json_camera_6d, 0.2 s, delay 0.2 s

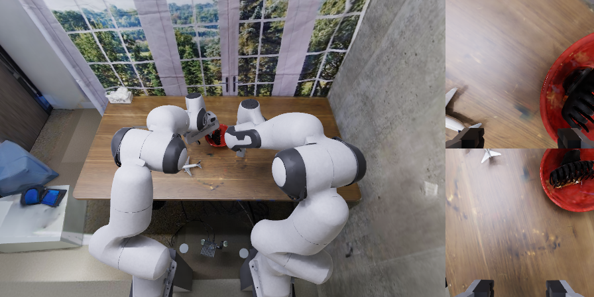R 102 -20 1135, -1 55 84, 25 -81 53, 42. L -101 -49 1251, 11 68 73, 81 -49 33, 59. Camera 1125, 1 -55 -83
{"right": {"position": [0.102, -0.020, 1.135], "rotation": [-0.969, -0.213, 0.124, 0.247, -0.810, 0.532], "gripper": 0.042}, "left": {"position": [-0.101, -0.049, 1.251], "rotation": [-0.582, -0.550, 0.599, 0.806, -0.491, 0.331], "gripper": 0.059}}

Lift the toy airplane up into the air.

{"right": {"position": [0.102, -0.020, 1.135], "rotation": [-0.969, -0.214, 0.124, 0.247, -0.810, 0.532], "gripper": 0.042}, "left": {"position": [-0.164, 0.004, 1.220], "rotation": [-0.861, -0.105, 0.498, 0.389, -0.767, 0.511], "gripper": 0.053}}
